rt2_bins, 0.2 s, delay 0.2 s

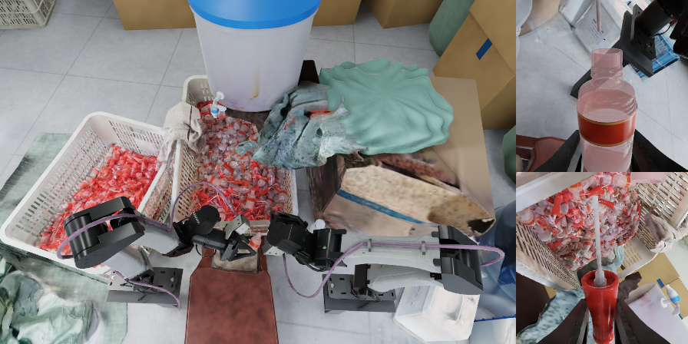R 169 -61 515, 75 36 -56, -5 87 49, 16. L 89 9 430, -11 -90 -42, -79 -17 59, 29. Camera -164 -1 1324, 50 0 -86, 3 -100 2

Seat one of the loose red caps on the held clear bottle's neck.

0 128 128 128 128 128 128 255 128 128 128 128 128 128 255
